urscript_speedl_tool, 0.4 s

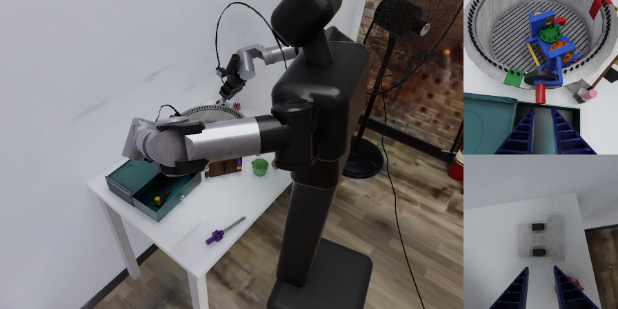R -21 990 1404, -34 86 38, 73 -1 68, 31. L -182 893 941, 33 71 62, 88 0 -48, 23. Camera 1044, 0 70 72, 100 -1 0

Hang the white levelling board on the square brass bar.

speedl(in_tool([-0.001, 0.000, -0.002, 0.00, 0.00, 0.00]), a=5) # right
rq_move(177) # right
speedl(in_tool([0.000, 0.000, 0.000, 0.00, 0.00, 0.00]), a=5) # left
rq_move(202) # left
